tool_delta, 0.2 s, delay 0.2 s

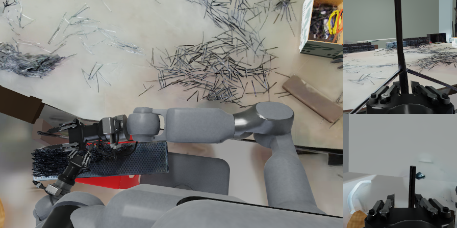R -397 665 81, -99 5 -15, -15 -10 98, 35. L -366 947 121, 44 13 89, 89 7 -45, 21. Camera 1039, -4 97 23, 100 4 0

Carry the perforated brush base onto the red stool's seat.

R500500493500500500545 L481500496500499500516
